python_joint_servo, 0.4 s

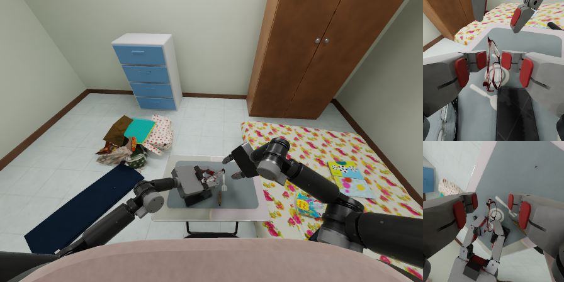R joints -67 101 -145 85 5 -83 -66, 496 -108 97, 32 26 -91, -77 -49 -41, 79. L joints -89 -103 132 -79 -10 36 34, 472 -26 59, 43 -68 -60, -89 -44 -14, 24. Torso joints 14. Base. Camera 78 2 829, 65 -1 -76, -1 -100 0
right.servo_j([-1.169, 1.755, -2.539, 1.476, 0.095, -1.446, -1.159])
right.gripper.move(0.079)
left.servo_j([-1.552, -1.797, 2.304, -1.380, -0.173, 0.635, 0.585])
left.gripper.move(0.024)
torso.move(0.014)
base.move(0.000, 0.000, 0.000)

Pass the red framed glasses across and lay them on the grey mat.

right.servo_j([-1.213, 1.750, -2.524, 1.487, 0.061, -1.414, -1.124])
right.gripper.move(0.068)
left.servo_j([-1.626, -1.893, 2.314, -1.204, -0.142, 0.576, 0.593])
left.gripper.move(0.023)
